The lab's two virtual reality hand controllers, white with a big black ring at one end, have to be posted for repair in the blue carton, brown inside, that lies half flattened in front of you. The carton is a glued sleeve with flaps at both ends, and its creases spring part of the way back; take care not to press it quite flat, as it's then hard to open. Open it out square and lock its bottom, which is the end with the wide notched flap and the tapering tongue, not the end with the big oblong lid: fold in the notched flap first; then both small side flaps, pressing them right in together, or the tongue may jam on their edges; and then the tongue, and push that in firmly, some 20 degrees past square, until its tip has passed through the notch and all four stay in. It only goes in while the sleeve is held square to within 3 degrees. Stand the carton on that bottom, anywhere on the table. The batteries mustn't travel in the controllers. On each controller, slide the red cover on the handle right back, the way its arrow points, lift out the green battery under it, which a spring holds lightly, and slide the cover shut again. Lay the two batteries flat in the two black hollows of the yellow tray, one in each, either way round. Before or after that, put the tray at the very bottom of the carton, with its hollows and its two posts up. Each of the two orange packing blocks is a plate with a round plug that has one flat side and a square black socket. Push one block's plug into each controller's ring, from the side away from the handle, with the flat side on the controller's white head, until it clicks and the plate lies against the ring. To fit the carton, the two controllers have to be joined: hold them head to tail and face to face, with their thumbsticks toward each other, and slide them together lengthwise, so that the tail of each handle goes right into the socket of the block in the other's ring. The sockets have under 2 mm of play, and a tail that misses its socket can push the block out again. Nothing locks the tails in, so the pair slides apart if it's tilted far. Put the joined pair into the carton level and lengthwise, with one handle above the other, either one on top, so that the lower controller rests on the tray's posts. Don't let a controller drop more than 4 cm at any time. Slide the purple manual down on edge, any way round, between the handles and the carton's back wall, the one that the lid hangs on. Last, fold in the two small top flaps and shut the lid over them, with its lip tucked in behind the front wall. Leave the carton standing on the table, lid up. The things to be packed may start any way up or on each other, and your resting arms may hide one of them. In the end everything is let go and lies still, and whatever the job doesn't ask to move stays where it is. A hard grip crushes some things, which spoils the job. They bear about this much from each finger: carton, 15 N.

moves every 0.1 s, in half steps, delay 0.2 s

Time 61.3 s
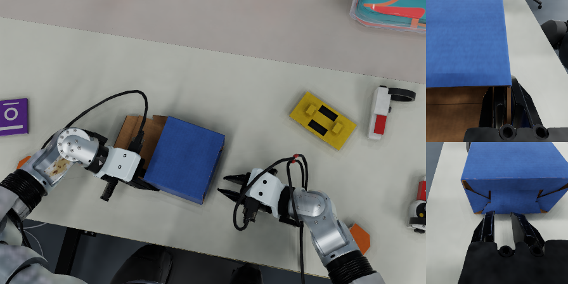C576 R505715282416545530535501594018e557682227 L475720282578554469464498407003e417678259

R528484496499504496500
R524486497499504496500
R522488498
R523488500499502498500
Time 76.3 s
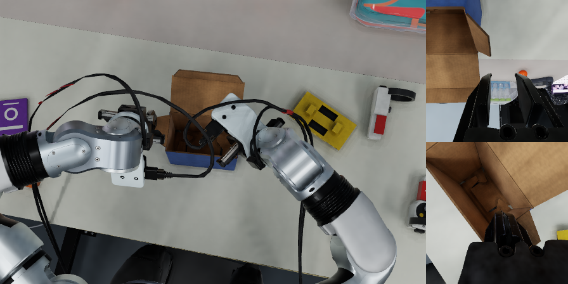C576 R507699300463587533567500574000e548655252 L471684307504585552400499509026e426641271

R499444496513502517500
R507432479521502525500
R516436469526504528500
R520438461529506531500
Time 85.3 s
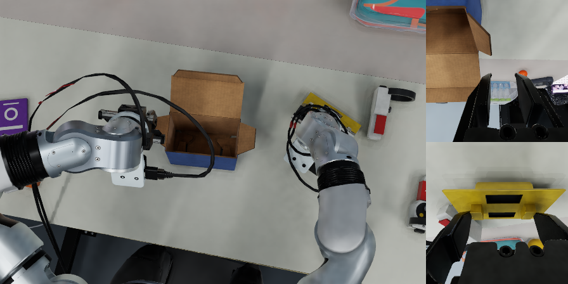C576 R555716313532586539420503560071e542659256 L471684307504585552400499509026e426641271

R492486510504502505490
R492486510505502505490
R494486510505502505490
R496488507
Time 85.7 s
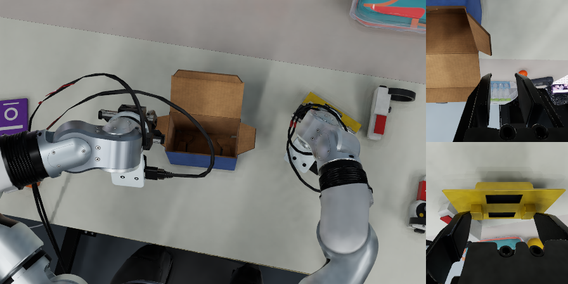C576 R554715313531587538420503560071e542658256 L471684307504585552400499509026e426641271

R499492504
R501496502
hold
hold
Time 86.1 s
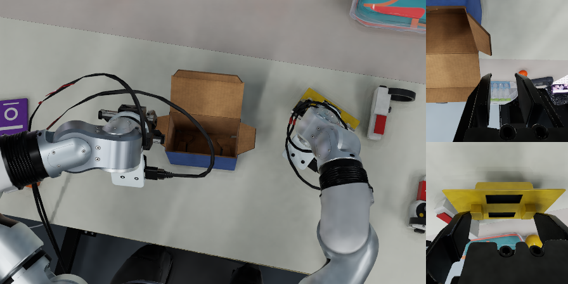C576 R553713314530587540420500560071e542657256 L471684307504585552400499509026e426641271

Re486476508
Re465458516
R507506496e444458522
R515516488495504497490e449478518
R522496498503506497490
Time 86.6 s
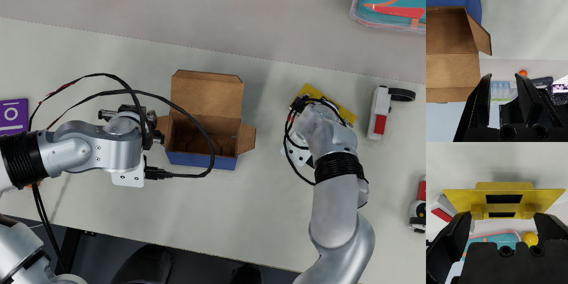C576 R551713315529587540419499559071e539653258 L471684307504585552400499509026e426641271

R513474517510502497490
R493472527512496499490
R488478524510494499490
R492486515506496500490
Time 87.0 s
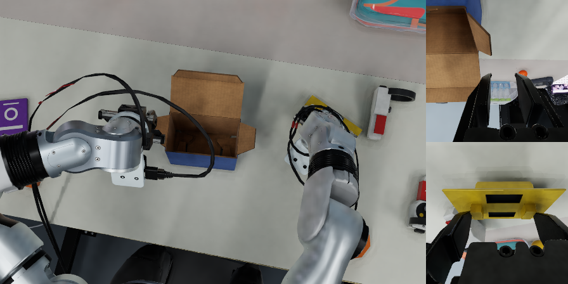C576 R554715312531588536421502562071e535651259 L471684307504585552400499509026e426641271

R501494504
R506498498
R504496501
hold
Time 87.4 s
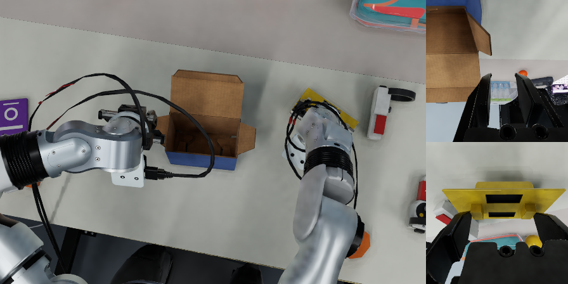C576 R553713314530587540420500560071e533650260 L471684307504585552400499509026e426641271

hold
hold
hold
hold
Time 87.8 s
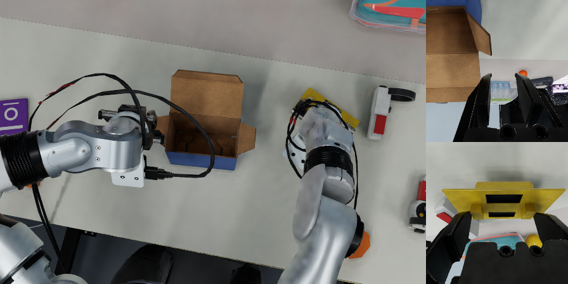C576 R553713314530587540420500560071e534649259 L471684307504585552400499509026e426641271

R505490472496498495490
R510478445491496490490
R514478422486494487490
R509496435487496489490
R496498435489492489490
R487492431488488485490e523460469
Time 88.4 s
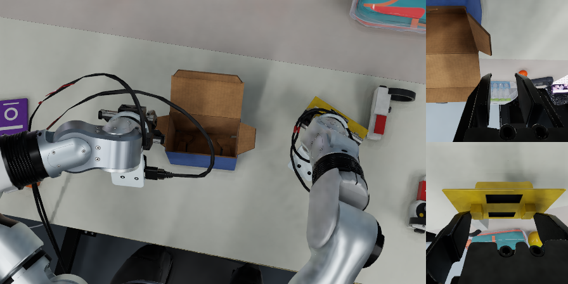C576 R555707305534587537420506560071e537638255 L471684307504585552400499509026e426641271

R483484417487486483490
R480494441490488488490
R468498444493484489490
R466498437493482489490e524486473
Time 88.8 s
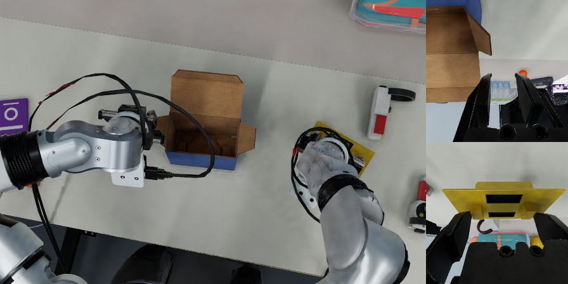C576 R554704295539586534418515556071e540631251 L471684307504585552400499509026e426641271

R456494425493478489490e529486469
R461498449496482493490
R445500459499478496490
R438502457501478498490
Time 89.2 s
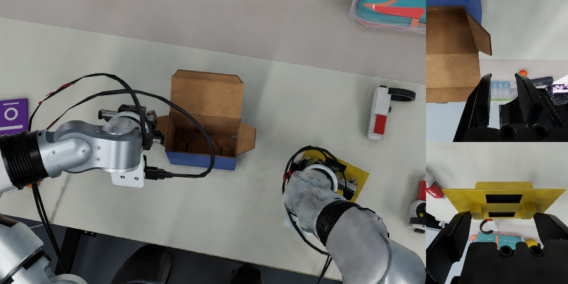C576 R550703284542584534416522549071e543628246 L471684307504585552400499509026e426641271

R425502448502474499490e513514501
R441504460502480501490e521522500
R436506470504480507490
R424506473504478507490
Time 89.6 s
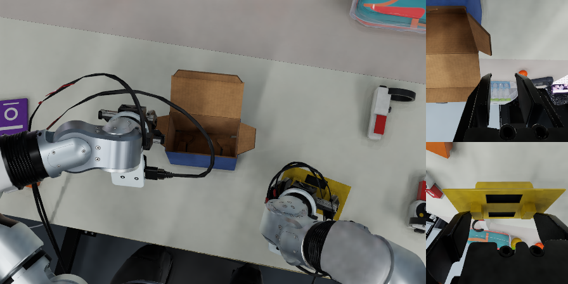C576 R540703276540583539411524539071e542628247 L471684307504585552400499509026e426641271

R412512466505478509490
R432510473503484510490e495540528
R430510478504486513490e495546528
R420510482503486518490
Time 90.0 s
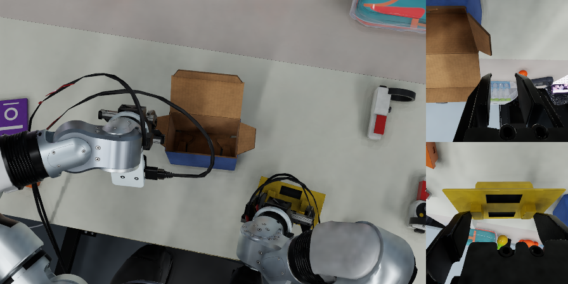C576 R531704273535582545408523531071e541632250 L471684307504585552400499509026e426641271

R403514481503482520490
R429508484502490516490
R430512486500492516490
R424516488499492519490
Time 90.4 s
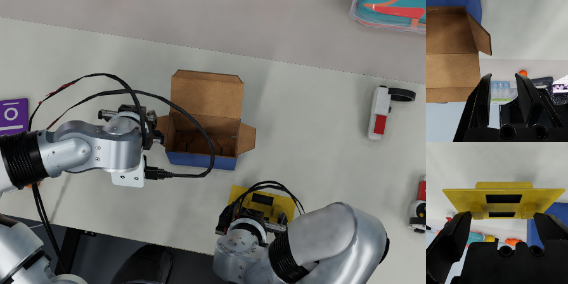C576 R519706270527583549404516525071e536640256 L471684307504585552400499509026e426641271

R409522488498490521490
R432514494499494519490
R441516496498496515490
R449520495495496514490e467518507
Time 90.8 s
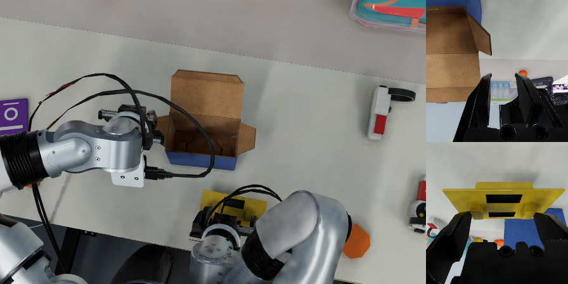C576 R507709269518584550402509520071e528646261 L471684307504585552400499509026e426641271

R448524493493496512490e467518507
R459520495494498510490
R463516494494498510490
R470512490494498510490
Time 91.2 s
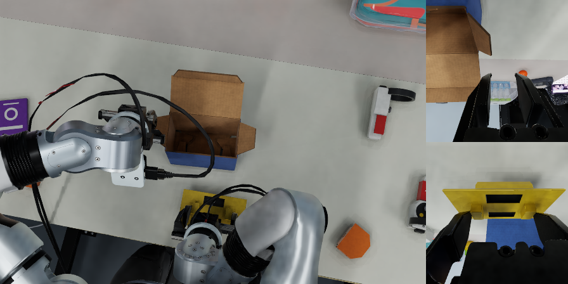C576 R499712271513585551402505518071e523649262 L471684307504585552400499509026e426641271

R480514489494498508490
R486518487496498507490
R488520487495498505490
R490520486495498505490
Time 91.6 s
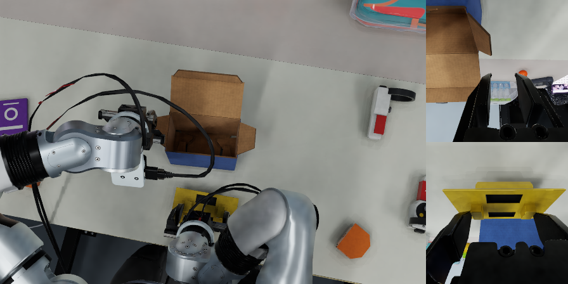C576 R496714271512585551402503518071e521651262 L471684307504585552400499509026e426641271

R489518489495496505490
R489516489495496505490
R489510489495496505490
R486506487496496507490
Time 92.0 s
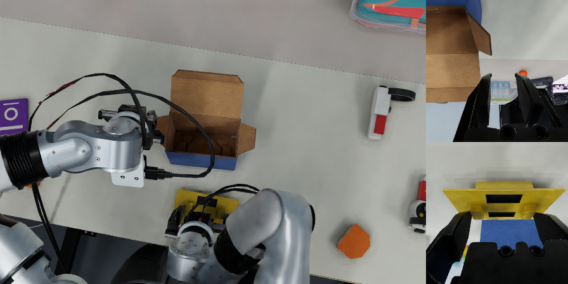C576 R497717271513586550402503519071e520653262 L471684307504585552400499509026e426641271

R486504485496496507514
R488502485496496507511
R488502487495496505508
R488502485495496505500
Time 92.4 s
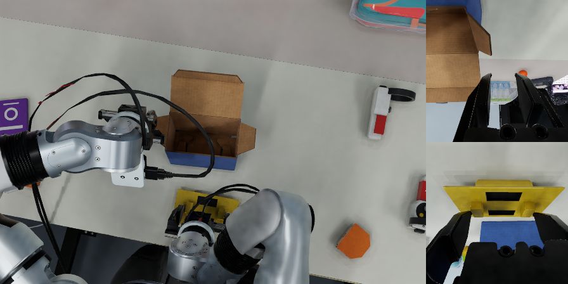C576 R497718271512586550402503519077e520654262 L471684307504585552400499509026e426641271

R489502489497498505500
R492500492
R495500495
hold
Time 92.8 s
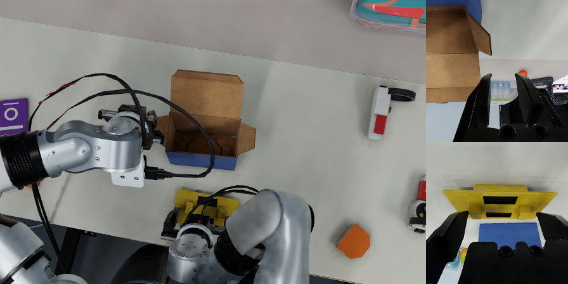C576 R496718270510586549402501518081e520654262 L471684307504585552400499509026e426641271

hold
hold
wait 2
R500486492 L469504502496502501514
R498472484 L441510506492504502514
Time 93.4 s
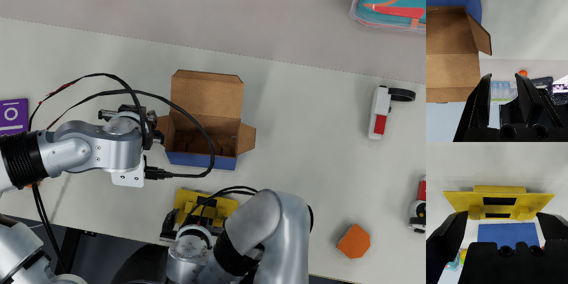C576 R495718269509587549402500518081e519654262 L471684307504585552400499509026e425641269

R497462480 L421516507488506503508
R496472487 L447514502492506502500
R496474487 L445520495492506502513
R498468484 L437526488490506503513
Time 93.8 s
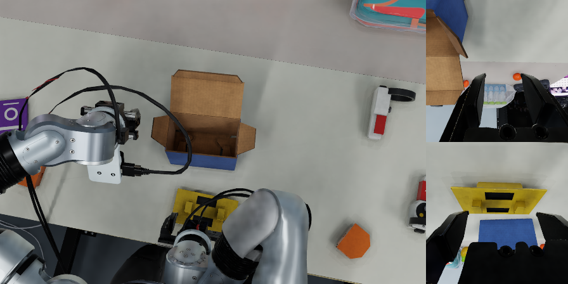C576 R495714267509587549402501518081e518652262 L462685308504587549401499511039e420641265

R497462480e478464496 L420530487488506503507
R498472484e482470495 L445524488490506503500
R506488490 L444526484490504503513
R505498496 L438532480490504503513
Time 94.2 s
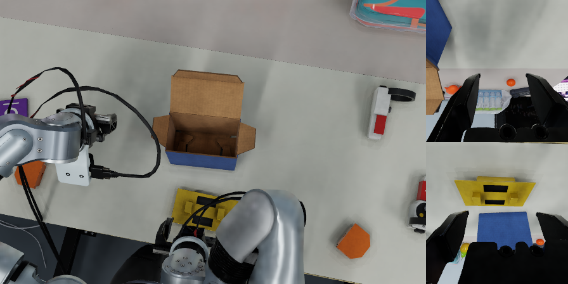C576 R493708264508586550401499516081e516648262 L451688307506589544401499514051e416641259

R504500501 L421538476491504505507
R505500503 L445530482493504504500
R505500503 L444530478491504505507
R505500503 L440534471490504503507
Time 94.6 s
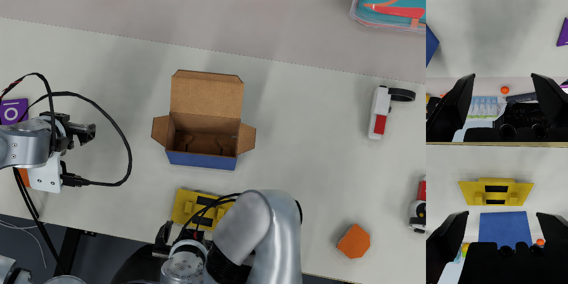C576 R493708263508587549401499517081e515647262 L440692304506591541401500516064e413641253

R505500503 L422542465488502503500
L445532474493502504500
Re495490497 L446534471491504505500
Re493490498 L443538466490504503500
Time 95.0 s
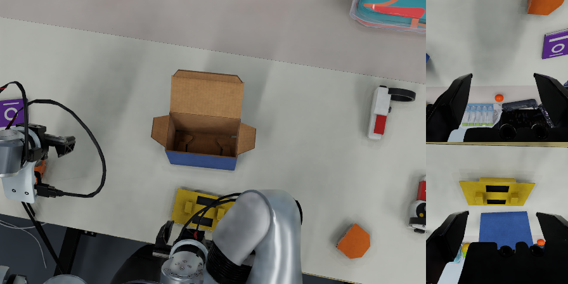C576 R494708263509587549402500517081e515646262 L429698299507593536402500519070e411640247

L433544460490504503500
R499502496 L448534469493502504500
R497500497 L455530471493502504500
L461528471492502502500
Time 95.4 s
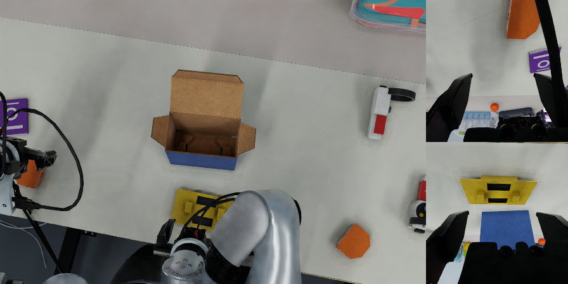C576 R494707264510586550402501518081e514645262 L420703295508594533402501521070e410640243

L461528471495500504500
L466524474495500504500
L473520476
L477518477494500502500
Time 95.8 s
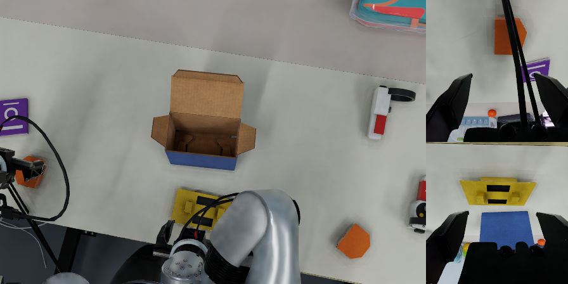C576 R494708263509587549402500518081e514646262 L415706291508594532403501522070e410640241

L476516480495498504500
L476516480495498504500
L478516479495498504500
L478514479
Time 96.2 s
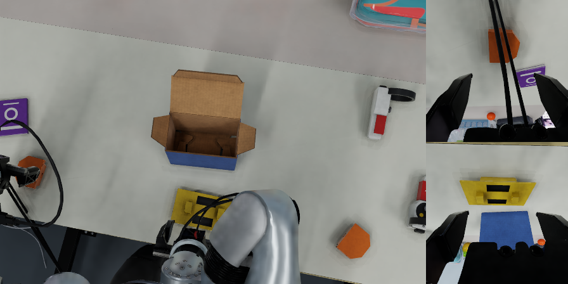C576 R494708263509587549402500518081e514645261 L413708289508595531403501523070e410639240

L481512483
L484510486
L488508487
L490508488
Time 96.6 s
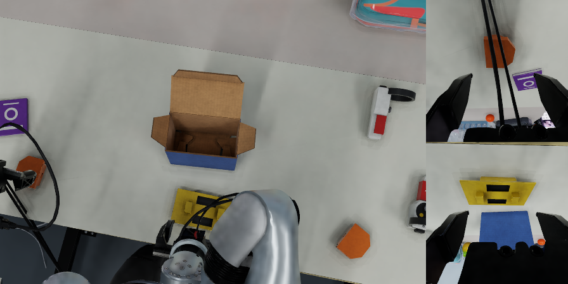C576 R494707263509587549402500518081e514645261 L412709288508595531403501523070e410639240

L490506488
L490508488
L491506490
L494502493
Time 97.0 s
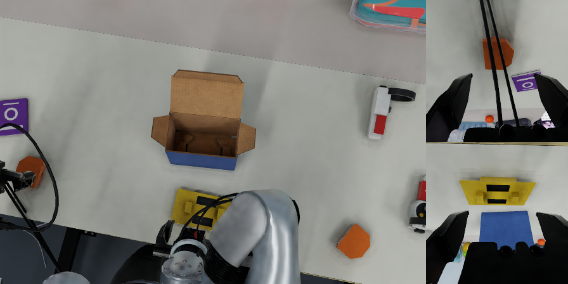C576 R494707263509587549402500518081e514645261 L411710288507595530403501523070e410639240

hold
hold
hold
hold
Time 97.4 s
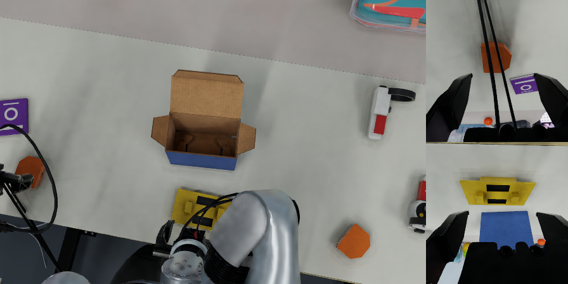C576 R494707263509587549402500518081e514645261 L410710287507596529402500522070e410639241

L508518506499504498500
L513532511499508498500
L514540513500508500500
L509534510
L507528509
L506524507
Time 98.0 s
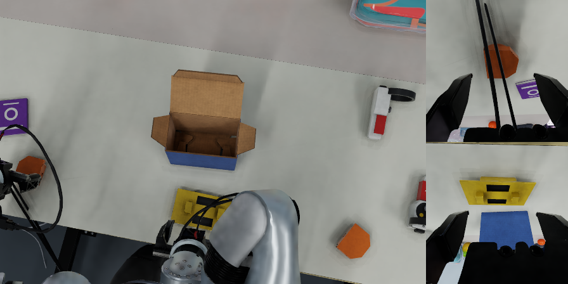C576 R494707263509587549402500518081e514645261 L413715288508596528404501527070e410641244

L505516505
L503514503
L503516503
L505518505
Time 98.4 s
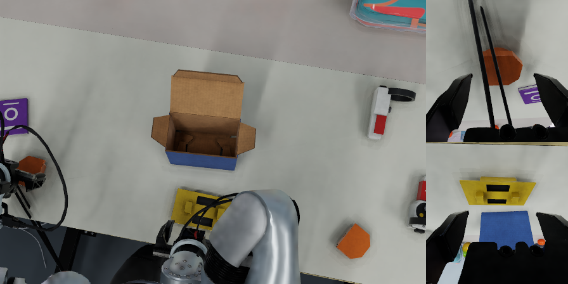C576 R494707263509587549402500518081e514645261 L413719290508596528404500528070e410642247

L504518505
L503512503
L502506501
L502502499499498498463
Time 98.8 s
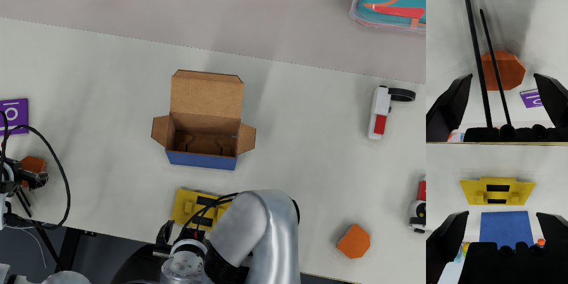C576 R494707263509587549402500518081e514645261 L413722290508596528404500528070e410643249

L502502499499500498463
L502502499499500498476
L504502499499500498489
L503502497499500498489
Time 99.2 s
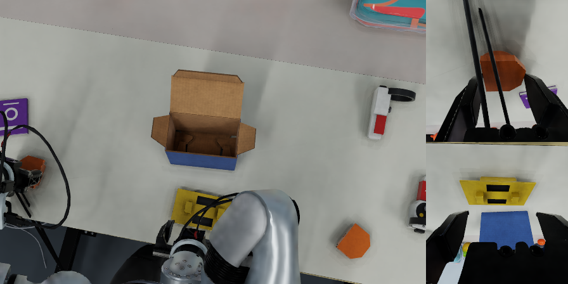C576 R494707263509587549402500518081e514645261 L413722291508595529404500527044e410643249

L504502499499500498489
L504502499
L503502497
L503502497
